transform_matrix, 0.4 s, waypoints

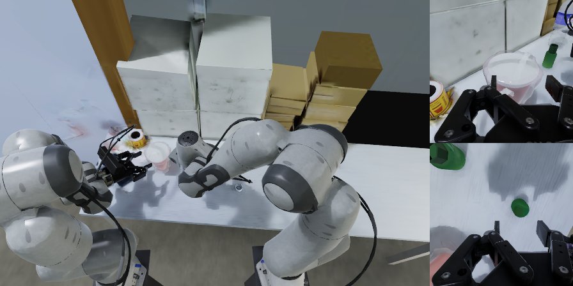R 326 32 81, -1 0 -100, -99 -17 1, 57. L 413 232 146, 61 -72 -32, -76 -65 0, 74. Camera -160 -24 1126, 55 -4 -83, -3 -100 2
right matrix: 0.168 -0.986 -0.006 0.326 -0.986 -0.168 -0.003 0.032 0.002 0.006 -1.000 0.081; gripper: 0.057
left matrix: 0.208 -0.764 0.611 0.413 -0.245 -0.646 -0.723 0.232 0.947 0.001 -0.321 0.146; gripper: 0.074

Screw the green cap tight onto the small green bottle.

right matrix: 0.177 -0.984 0.004 0.315 -0.984 -0.177 -0.001 0.019 0.002 -0.004 -1.000 0.068
left matrix: 0.208 -0.764 0.611 0.414 -0.245 -0.645 -0.724 0.232 0.947 0.001 -0.321 0.146
